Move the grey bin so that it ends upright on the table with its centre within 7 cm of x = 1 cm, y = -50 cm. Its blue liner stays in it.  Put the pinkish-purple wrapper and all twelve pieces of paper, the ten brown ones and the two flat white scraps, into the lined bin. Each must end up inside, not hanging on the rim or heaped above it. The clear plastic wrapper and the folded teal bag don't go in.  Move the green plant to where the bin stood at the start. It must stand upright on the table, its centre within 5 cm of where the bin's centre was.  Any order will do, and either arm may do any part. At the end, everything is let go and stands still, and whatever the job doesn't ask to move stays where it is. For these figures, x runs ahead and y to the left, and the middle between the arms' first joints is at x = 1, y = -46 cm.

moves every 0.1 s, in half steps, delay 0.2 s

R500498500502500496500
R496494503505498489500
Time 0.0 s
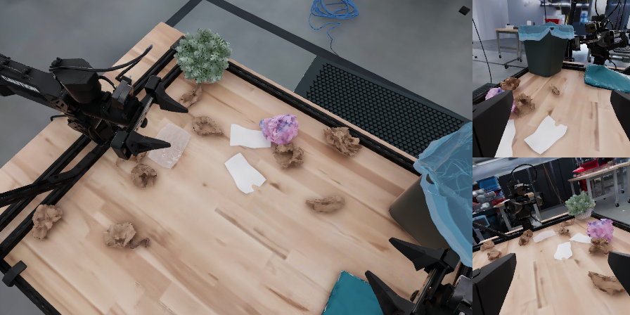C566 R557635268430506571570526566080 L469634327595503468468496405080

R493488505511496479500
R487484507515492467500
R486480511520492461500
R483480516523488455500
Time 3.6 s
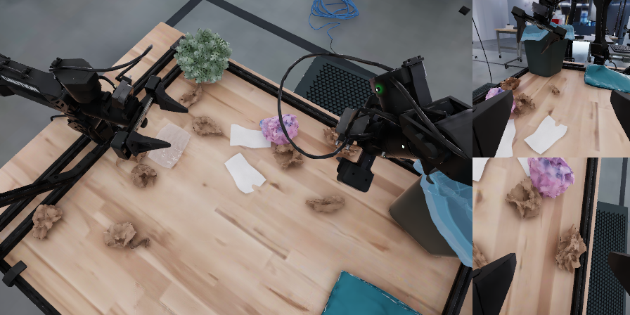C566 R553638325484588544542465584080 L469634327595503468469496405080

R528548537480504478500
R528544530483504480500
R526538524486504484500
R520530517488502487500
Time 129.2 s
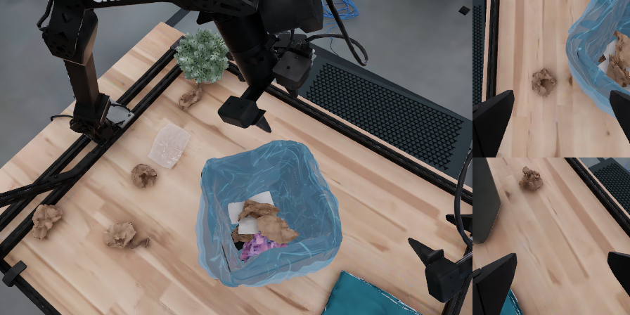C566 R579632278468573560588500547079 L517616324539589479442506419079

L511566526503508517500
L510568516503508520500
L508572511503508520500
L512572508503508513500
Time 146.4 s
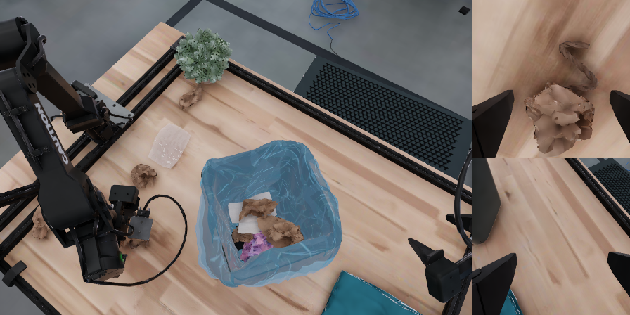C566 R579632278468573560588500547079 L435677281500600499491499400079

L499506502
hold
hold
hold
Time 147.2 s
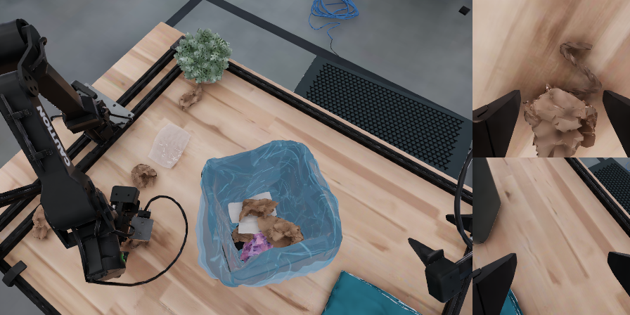C566 R579632278468573560588500547079 L435678281500600499491499400058

L500500500500500500460
L501500498500500500460
L500500500500500500460
L500500500
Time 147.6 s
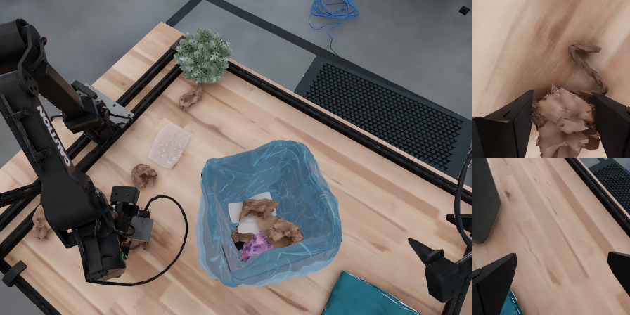C566 R579632278468573560588500547079 L435678281500600499491499400043

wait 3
L512476499499504497508
L523452498497506492500
L539422498497508487500
L547408499496510487500
L553398498495512484500
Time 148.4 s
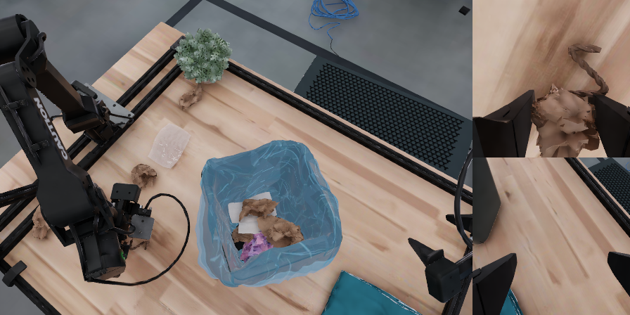C566 R579632278468573560588500547079 L439670280505600498488498401043

L549400500497512485500
L548398498495512484500
L549400500495512484500
L552400499495512484500
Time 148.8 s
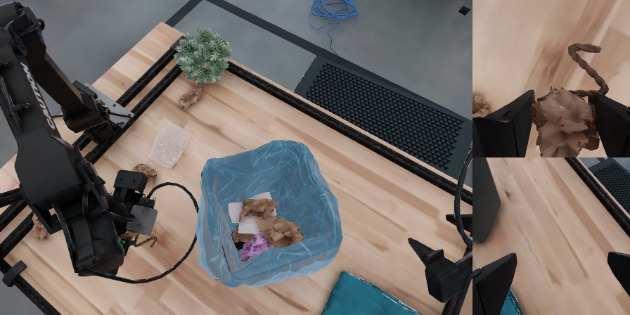C566 R579632278468573560588500547079 L450650280514599494479497402043

L554402500495512484500
L560404501495512484500
L563408500495512484500
L571414502495512484500
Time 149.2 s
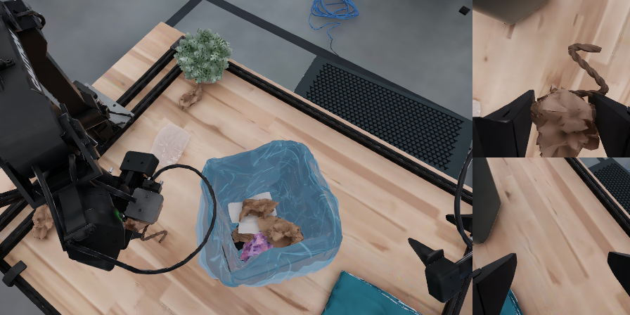C566 R579632278468573560588500547079 L461630280524596488471496405043

L576418505493512483500
L585430505496512482500
L592440504495512484500
L587464506496512487500
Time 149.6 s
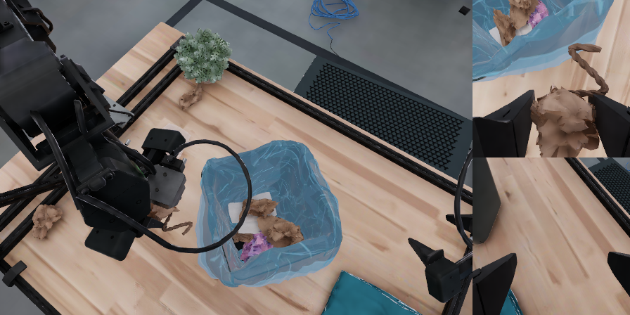C566 R579632278468573560588500547079 L476614280534592481462495408043

L578484506496510489500
L571494502500510491500
L570508500501508494500
L568522499501508494500
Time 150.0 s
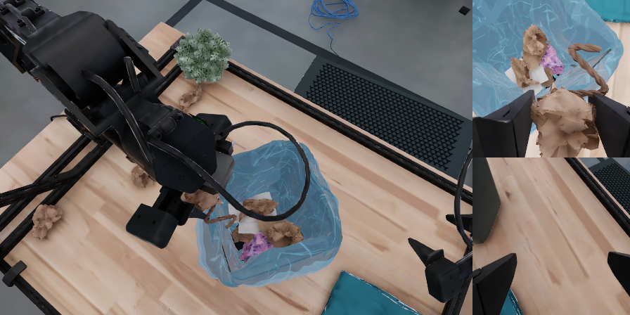C566 R579632278468573560588500547079 L493609281539589477455496411043

L564530497500508496500
L556540495502508496500
L550550494503508499500
L544552493503506499500
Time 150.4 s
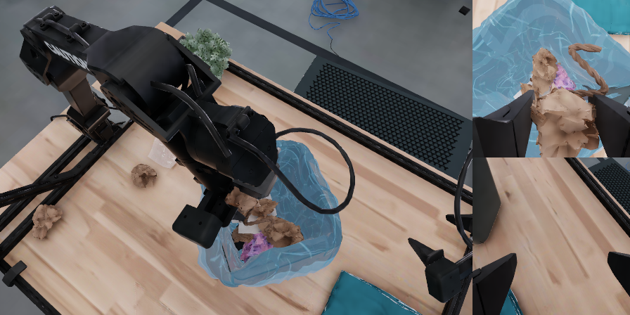C566 R579632278468573560588500547079 L504614281541588475451498413043

L529534497
L520528497500504500500
L517528497
L517530497502504501500
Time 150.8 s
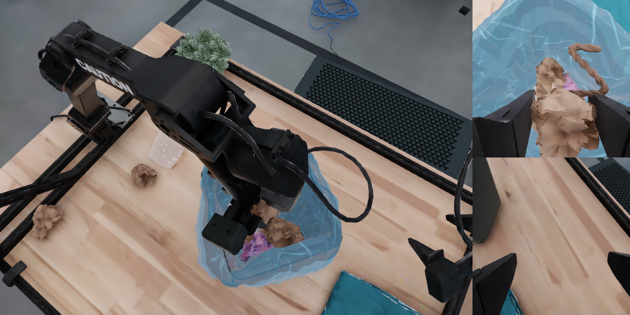C566 R579632278468573560588500547079 L512622280540588475448499415043

L515526497
L511518496
L508516497
L505514498
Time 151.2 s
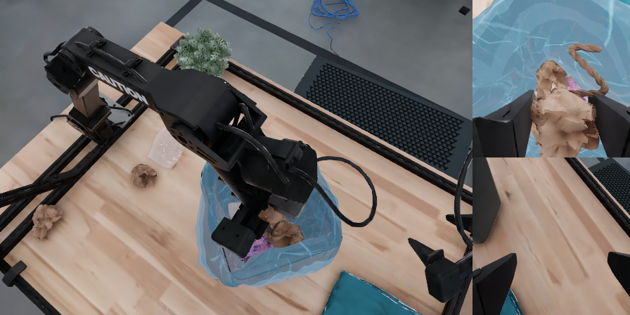C566 R579632278468573560588500547079 L515628279540588475446500416043

L507512499501502498500
L505512498
L504510500
L504508500
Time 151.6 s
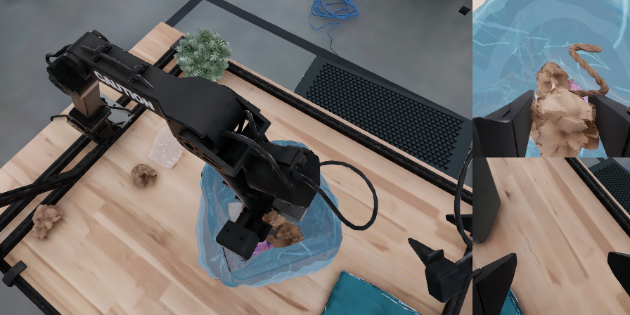C566 R579632278468573560588500547079 L516630279540588474445500416043

L504508500
L503504499
hold
hold
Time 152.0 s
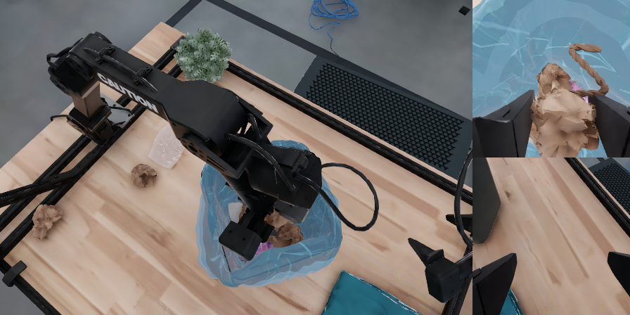C566 R579632278468573560588500547079 L517631279540588475446501416043

hold
L500498500500502500537
L498498499502502501537
L484472514501494503526
L469450529499488506507
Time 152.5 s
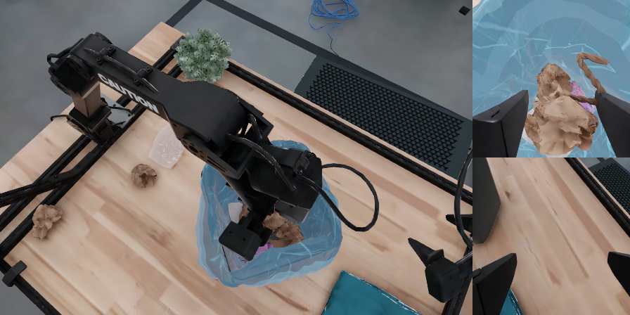C566 R579632278468573560588500547079 L517631279540588474445500416063

L448436541501482507500
L433434544504480506500
L429452538504484506500
L435466534503486508500
